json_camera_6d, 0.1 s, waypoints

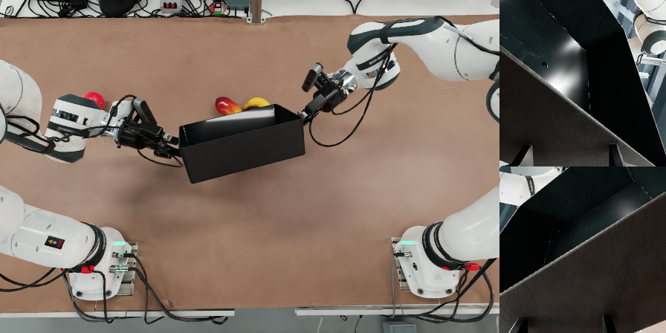R 129 -118 871, -75 63 -21, -8 23 97, 61. L -198 -52 834, 94 27 -21, -5 -49 -87, 60. Camera 1028, 1 -35 -94
{"right": {"position": [0.129, -0.118, 0.871], "rotation": [-0.657, -0.743, 0.128, -0.076, 0.234, 0.969], "gripper": 0.061}, "left": {"position": [-0.198, -0.052, 0.834], "rotation": [0.333, -0.827, 0.452, -0.050, -0.495, -0.868], "gripper": 0.060}}

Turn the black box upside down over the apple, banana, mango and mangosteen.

{"right": {"position": [0.116, -0.131, 0.874], "rotation": [-0.540, -0.740, 0.402, -0.023, 0.490, 0.871], "gripper": 0.060}, "left": {"position": [-0.179, -0.094, 0.852], "rotation": [0.199, -0.710, 0.676, -0.106, -0.701, -0.705], "gripper": 0.060}}
